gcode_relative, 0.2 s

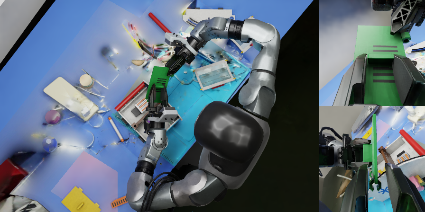R 268 -109 184, 18 95 -24, 63 -30 -72, 18. L 266 -52 177, 50 -85 14, -72 -51 -47, 28. Camera 130 154 1206, 10 -15 -98, -84 -55 0

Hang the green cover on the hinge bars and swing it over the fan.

T1 G91 G1 X0.1 Y-0.5 Z0.0 A0.0 B0.0 C0.0 S14.1
T2 G91 G1 X0.0 Y0.0 Z0.0 A0.0 B0.0 C0.0 S0.0
